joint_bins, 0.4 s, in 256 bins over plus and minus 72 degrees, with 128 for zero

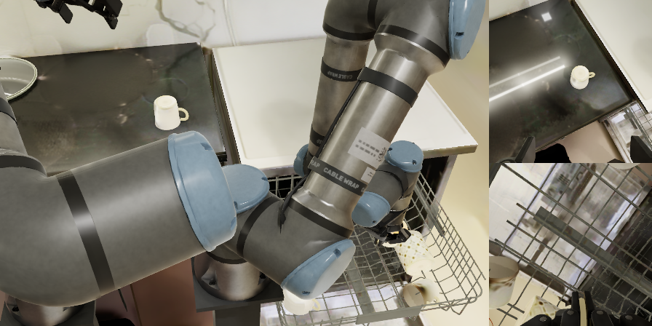R joints -141 -135 -139 10 92 -176, 161 -553 -183, 10 -5 -99, 81 58 5, 8. L joints -70 -42 -120 -87 70 41, 304 42 374, 43 -21 -88, -42 -91 1, 88. Camera -593 -97 805, 74 -11 -67, -15 -99 0

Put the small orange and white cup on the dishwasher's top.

127 151 152 58 137 132 0 128 128 128 128 128 128 255
